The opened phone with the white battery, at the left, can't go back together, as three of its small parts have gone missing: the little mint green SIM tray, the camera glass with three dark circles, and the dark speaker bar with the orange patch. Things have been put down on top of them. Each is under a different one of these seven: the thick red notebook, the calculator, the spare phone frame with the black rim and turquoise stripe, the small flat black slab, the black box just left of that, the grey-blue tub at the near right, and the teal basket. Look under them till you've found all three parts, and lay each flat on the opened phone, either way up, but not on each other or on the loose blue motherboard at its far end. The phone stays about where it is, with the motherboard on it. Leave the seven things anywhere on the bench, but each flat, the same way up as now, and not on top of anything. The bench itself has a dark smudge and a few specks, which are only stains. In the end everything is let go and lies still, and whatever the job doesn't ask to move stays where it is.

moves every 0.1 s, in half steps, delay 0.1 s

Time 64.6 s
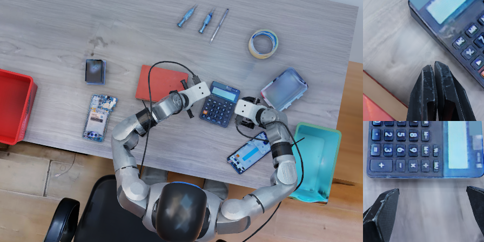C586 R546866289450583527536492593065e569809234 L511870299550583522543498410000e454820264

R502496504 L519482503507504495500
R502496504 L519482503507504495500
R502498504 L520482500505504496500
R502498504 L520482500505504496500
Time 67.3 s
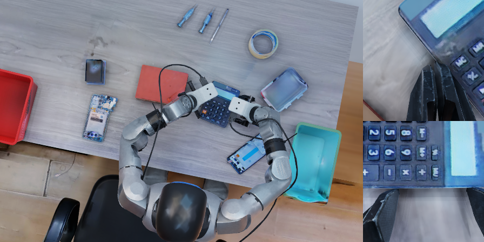C586 R543871291454585527539492592065e566812236 L516874300545585527546504412000e461823264

R470462502505494507500 L543446473501512487500
R470464502505494507500 L544448472499512487500
R465474495505494507500 L538458466501512487500
R459482487507494506500 L534468459500514485500
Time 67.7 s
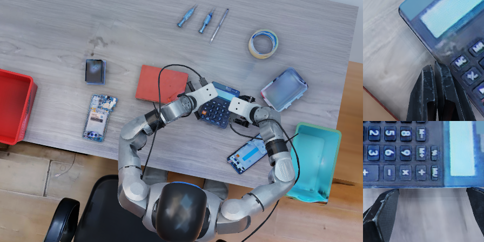C586 R542868290454585526539493592065e568810235 L515871299545585527547504412000e460822264

R456486480507494506500 L531470451500514485500
R455488478505496507500 L528472449499514487500
R457488482505494507500 L530472454499512487500
R457488482506494508500 L530472454500512485500e497520488
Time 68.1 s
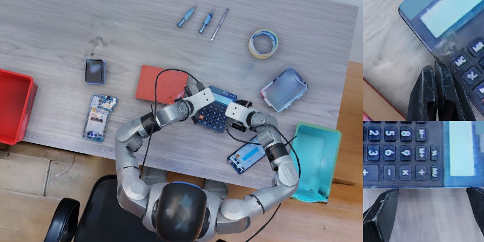C586 R540867286455585527539492592065e570808232 L512870295544585527547504412000e456824263

R456488480506494508500 L531472451500512485500e496522486
R455488478506494508500 L529470450500514485500
R454486481508494508500 L527470451500514485500
R457486482506494508500 L529472452497514484500
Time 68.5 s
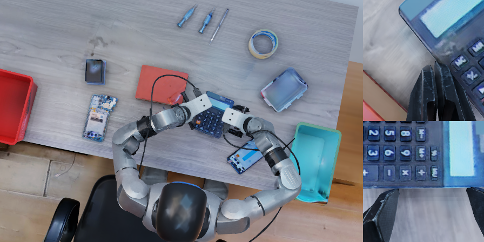C586 R537867281455585527539492592065e571808230 L510870290544585528546504412000e453827260

R456486480506494508500 L529472452498512486500
R456486480506494508500 L529472450498512486500
R455488476506494508500 L526474449498512486500
R453486477506494508500 L525474448499512483500
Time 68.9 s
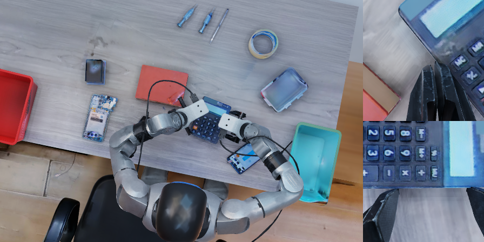C586 R535867277455585526539492592065e573807228 L507870286544586527546505412000e450829258

R456486480506494508500 L528474453499512483500
R456486480506494508500e502512490 L528474453499512483500e485498496
R455486478507494510500e502512488 L526476449497512484500e484494498
R453484477508492509500 L524478446495512485500
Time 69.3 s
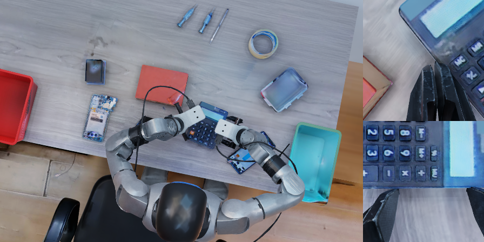C586 R532867272455585526540493591065e573807226 L505869281545585528546505411000e447830255

R455484478508492508500 L525478448497512484500
R456484480506492508500 L526478449495512485500
R455486478507492510500 L524478450497512484500
R455486476507492510500 L523478448495512485500
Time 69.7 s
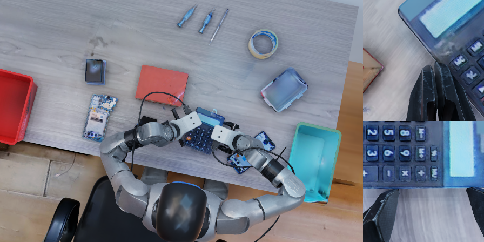C586 R529867268456586526539492592065e574808224 L502869277545585528546505411000e443830254

R451486473507494510500 L521478447495512485500e485498491
R451486473507494510500 L521478447495510485500e484496494
R455488476507494510500 L523482448495510485500
R461498480504492509500 L528494453495510485500
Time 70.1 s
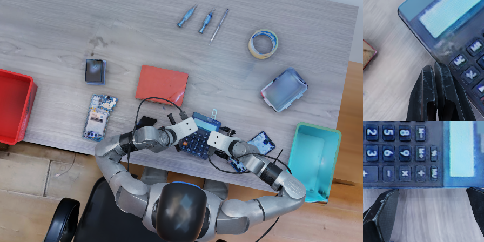C586 R526867263456586527539491592065e574808223 L499869272545585528545506411000e439830251

R464506483505492511500 L527502458495510485500
R466510487507494510500 L525506463495510485500
R471514493507494510500 L525508472495510485500
R477516497507494510500 L526510480498510486500
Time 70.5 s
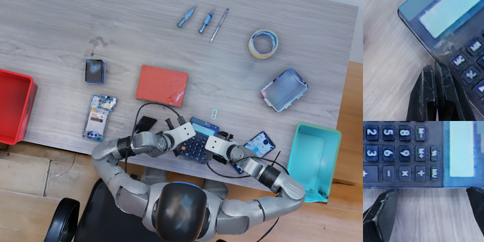C586 R525870260456586526539492592065e574810222 L497872269545585527545505411000e437830249

R480512500507494510500 L528508484498510486500
R491502495506494508500 L517498488496508486500
R500496491503494507500 L507490491497508488500
R507494486503494507500 L499488494498506490500
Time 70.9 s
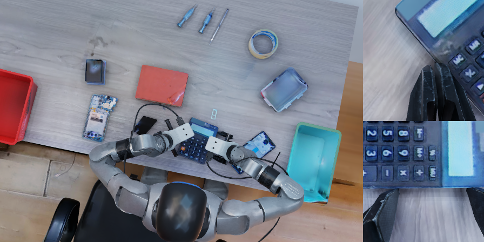C586 R525872260453584528538491592065e574811221 L497875268548584525543502410000e435830247

R511500484 L499486498501506493500
R509492485 L505476502503504492500
R503480488 L512464502503504492500
R502472488 L511456500503504492500
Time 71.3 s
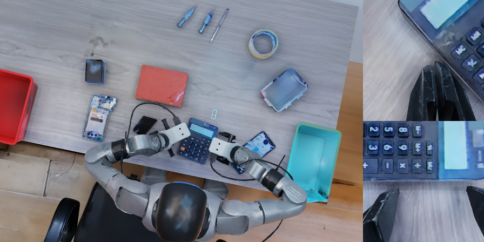C586 R527870260451582529537489592065e575809218 L495874268550583523542500409000e432828246

R499468487 L507454497502504495500
R497468488 L507454497
R499470487 L509454496502504495500
R500470489 L507458497
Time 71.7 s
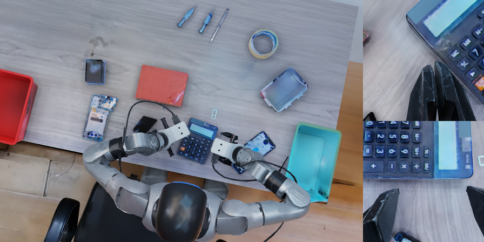C586 R528864260451582530537489592065e577804217 L495867268551583524542500409000e431825248

R500482489 L507470497
R496494491e501504493 L509480496
R495502489e499510494 L509488496
R497504493 L510490498
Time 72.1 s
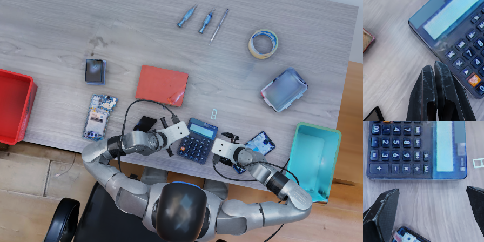C586 R528861259451582529537490592065e577802216 L495864268551583523542499409000e431824249

R499502494 L510490498
R499504494 L510490498
R499504492 L510490498
R499504492 L510490498
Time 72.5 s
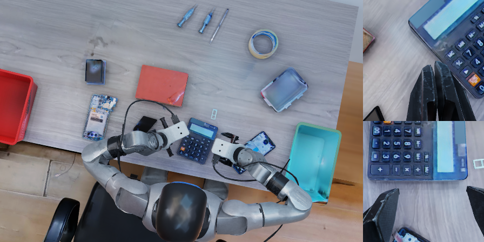C586 R528861259451582529537490592065e577803216 L494864268551583523542499409000e431824249

R499506492 L510490498
R499506492 L510490498
R499504492 L510492498
R499504492 L508494499
R499506492 L506496499
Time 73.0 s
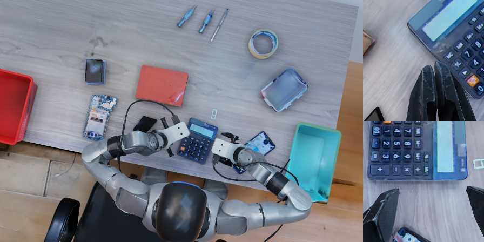C586 R528861259451582529537490592065e577803216 L495863268552582523541500409000e431824249

R499506492 L506496499
R499506492 L504496500
R499504492 L504496500
R499506492 L504496500
R499504492 L504496500
R499504492 L504496500
R499504492 L504498500
R499504494 L504498498
R499504494 L504498500
R499504494 L504498498
R499504494 L504498498
R499504494 L504498498
R499504494 L504498498
R498502494 L504498498
R498502496 L504498500
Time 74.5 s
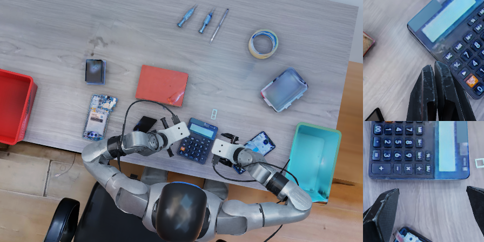C586 R528861259451582528537490593065e577803216 L495863268552582523541500409000e431824249

L504498500
L504498500
L504498500
R530502494496502500500 L511498504499514503540
R560502487494502501500 L518498505497530508540
R606500482493500503500 L526504510496550517530
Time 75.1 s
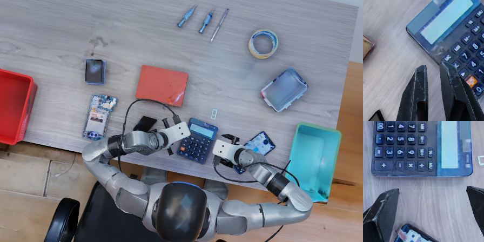C586 R530862257451583527537492593065e577802214 L496862269553582521537500407020e432822251

R628494483492498508500 L529510511494562522511
R613492490496498506500 L529512516496570526500
R584490498498498505500 L527516517497572528500
R544492501 L531516515501572528500
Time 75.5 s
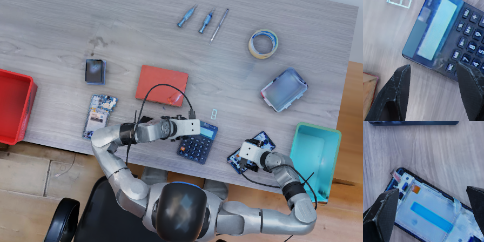C586 R549863253448583521537499593065e578795207 L502861271548588500500500400040e441815261

R525496502 L529516516503574527500
R510496502 L528512518509574525500
R508498503 L528510525512574523500
R506498504 L528508525514574522500
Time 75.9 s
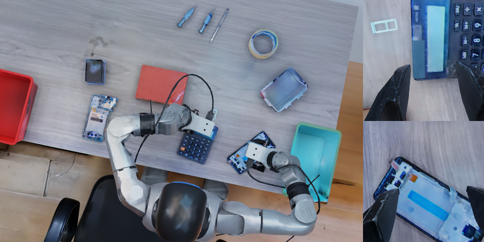C586 R552862253447582520536500593065e578795207 L508862274531594484457499410040e454806268

R506498504 L530504528518574521500
R506498504 L530500533521574517500
R506498504 L530498535522574515500e568500496
R506498504 L532498534525576513500e568502490
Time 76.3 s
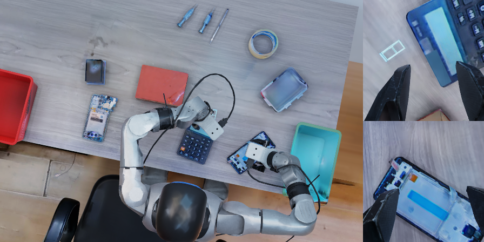C586 R552862253447582520536500593065e578795207 L515863277512598482422498438040e467803270

R505498502 L533496536526576510500
R503498501 L535498535527576508500
L533504536527574506500
L520512531521554504500
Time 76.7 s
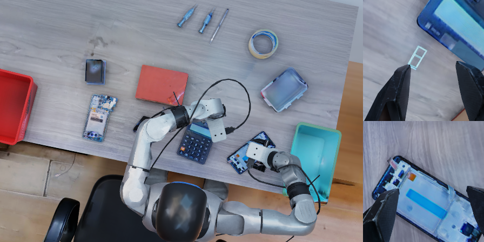C586 R553862253448583521536499593065e578795207 L522864280502600492402500479040e478804268

L509516526517534504500
L502510519510514502500
L502504510505508502500
L499500507
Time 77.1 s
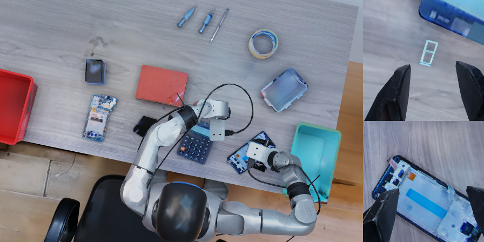C586 R553862254448583521536499593065e578795207 L524866283500600499400500499040e484806265

L500498504
L500498504
L500498504
L500498504
L500498504
L500498504
L500498504
L500498504
L500498504
L500498504
L503514507
L504528509
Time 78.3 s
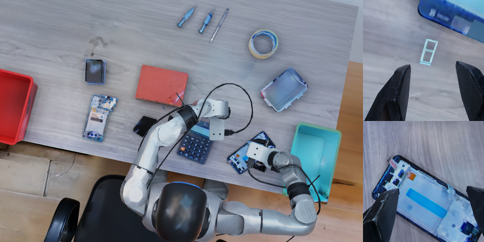C586 R553862253448583521537499593065e578795207 L524867284500600499400500499040e485807264

L503538512
L497536514
L494526516505498502500
L492516517506498504500
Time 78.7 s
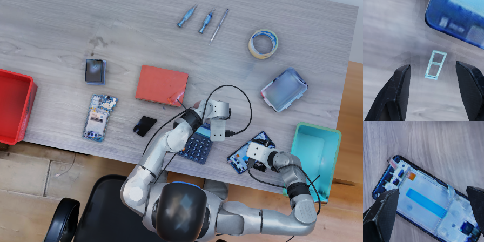C586 R553862253448583521537499593065e578795207 L525873283501600498400501499040e490811260

L497510512
L497512508
L496506506505502502500
L498506505
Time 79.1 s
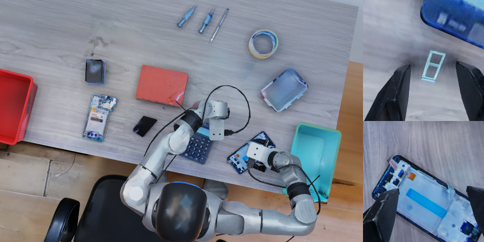C586 R553862253448583521537499593065e578795207 L525875284501600499400501499040e491813258

L497506503
L497506503
L497506503
L497506503
L497506503
L497506503
L497506503
L497506503
L497506503
L497506503
L497506503
L497506503
L497506503503500501465
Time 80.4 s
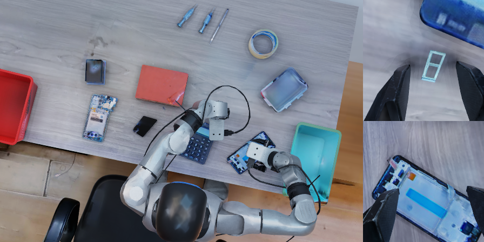C586 R553862253448583521537499593065e578795207 L525875284501600499400501499041e491813258

L497506503503500501465
L498506501503500501477
L498506501503502501491
L498506501503502501491
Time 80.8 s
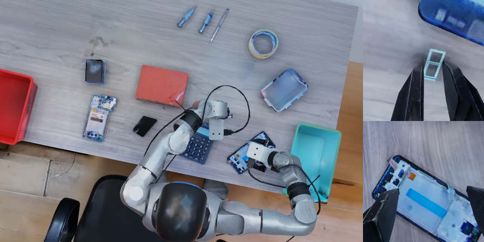C586 R553862253448583521537499593065e578795207 L524875284501600500400501499015e491812258

L498506501503502501491
L498506501
L498506501
L498506501
L498506501
L498506501
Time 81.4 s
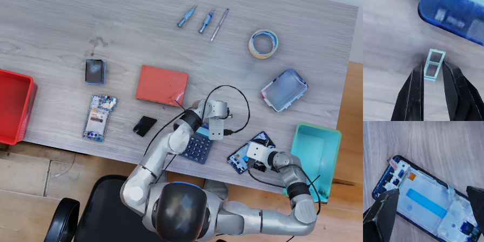C586 R553862253448583521537499593065e578795207 L524875284501600500400501499015e491812259

L498506501
L498506501
L498506501
L498506501
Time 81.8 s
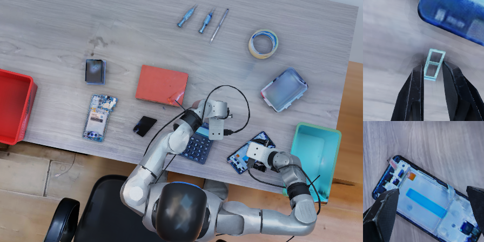C586 R553862253448583521537499593065e578795207 L524875284501600500400501500015e491812259

L498506501
L498506501
L498506501
L498506501
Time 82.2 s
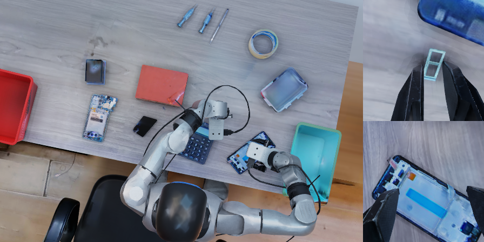C586 R553862253448583521537499593065e578795207 L524875284501600500400501500015e491812259

L498506501
L498506501e508504492
L498506501e509506492
L498506501e510506489
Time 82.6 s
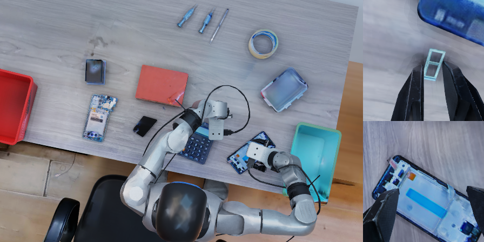C586 R553862253448583521537499593065e578795207 L524875284501600500400501500015e490812259

L498506501e510506489
L498506501e512506488
L498506501e512506488
L498506501e512506488
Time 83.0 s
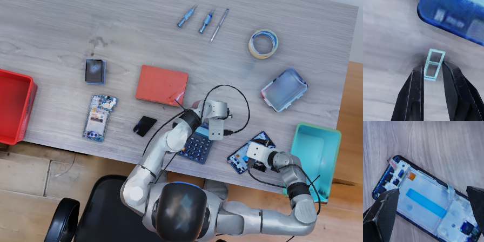C586 R553862253448583521537499593065e578795207 L524875284501600500400501500015e490812260

L498506501e514506487
L498506501
L498482501
L498460501502500504490
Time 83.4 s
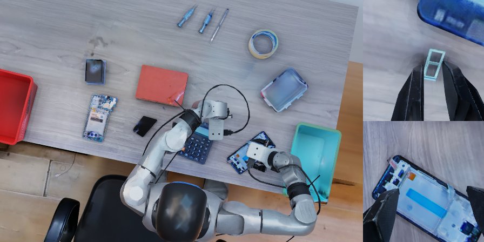C586 R553862253448583521537499593065e578795207 L524875285501600501400501500015e489812260

L496422495502500504490
L505394491501500502490
L456414493501476502490
L414448487500458500490
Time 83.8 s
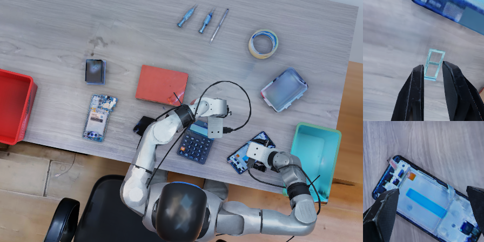C586 R553862253448583521537499593065e578795207 L521863286498600502400499496015e479806266

L377478488500442500490
L380488480501444497490
L382490484501442497490
L380490489503440497490e385474472
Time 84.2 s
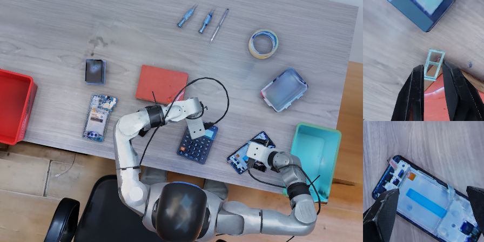C586 R553862253448583521537499593065e578795207 L498859285497600501408497462015e456803269

L379490494502440495490e393472459
L373494494501440497490
L376498495501442497490
L377496497503442497490
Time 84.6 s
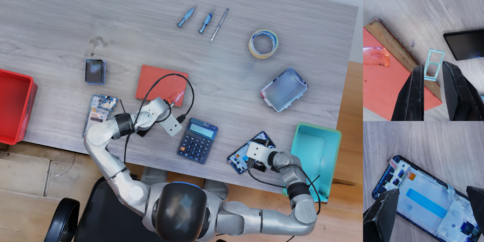C586 R553862253448583521537499593065e578795207 L474858284497600500429498430015e436799261

L376494500503440497490
L374494502503440497490
L373496505503440497490
L371496508504440498490
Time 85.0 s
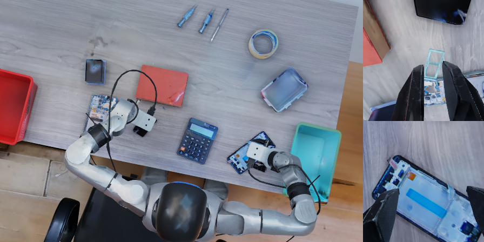C586 R553862253448583521537499593065e578795207 L449858283497600499461498408015e424795249

L371502508504440498490
L368510507504440498490
L407534506501458497490
L444550507502476499490
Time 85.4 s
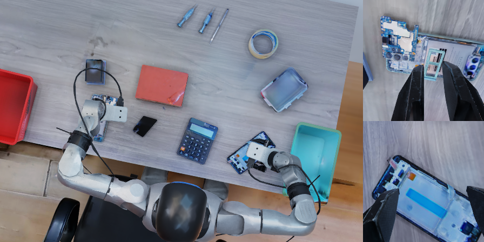C586 R553862253448583521537499593065e578795207 L427859283498600500495500400015e420792241

L480548504502490499490
L489538505
L493520503
L494510502
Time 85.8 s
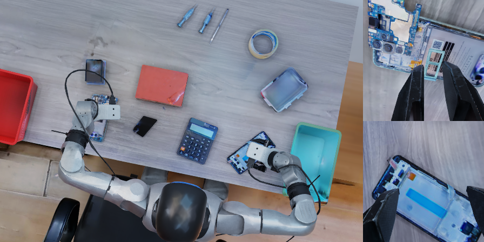C586 R553862253448583521537499593065e578795207 L423867283499600500502500400014e420795242

L494502501
L494502501
L496502500
L496502500
L496500500
L496502500
L496502500
L496500500
L496500500
L496502500
L496502500
L493508499500488500490
L493514499500476500490
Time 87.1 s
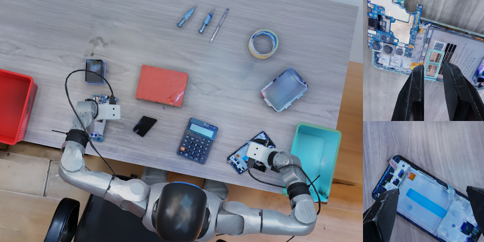C586 R553862253448583521537499593065e578795207 L424867283499600501502501400014e420795243

L492524497498466501490
L490530498499464503490
L490524498499474503490
L489516500501486502490
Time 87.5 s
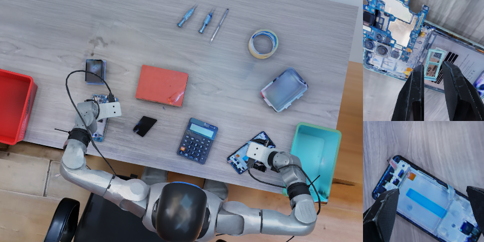C586 R553862253448583521537499593065e578795207 L424871283500600500518500402014e421797244

L491508500
L494506501
L494502501501498502514
L494502501499498503508
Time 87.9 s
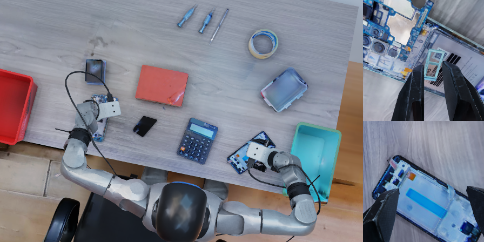C586 R553862253448583521537499593065e578795207 L423872282500600500522500402015e421797245

L494502501499498503505
L494502501
L494502501
L494500501
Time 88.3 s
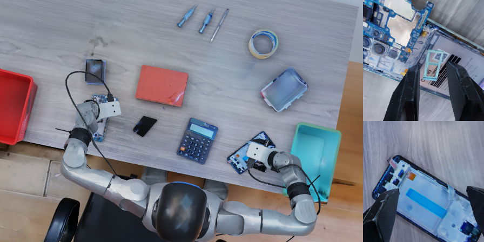C586 R553862253448583521537499593065e578795207 L423872282500600500522500402022e421798245

L494500501
L494500501
L494500501
L494500501
L494500501
L494500501
L494500502
L496500502
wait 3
